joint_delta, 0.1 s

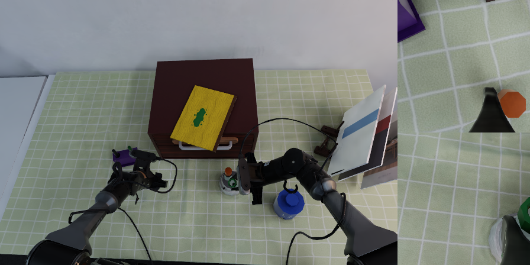R joints 23 89 -61 48 56 -105, 257 -39 165, 0 63 -77, 99 13 11, 24. L joints -12 84 -40 -1 27 -1, 298 237 71, 40 -8 -91, -20 -98 0, 43. Camera 3 -11 945, 47 10 -88, 7 -99 -8

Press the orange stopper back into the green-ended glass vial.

R500500500500500500476 L499513515499472501501
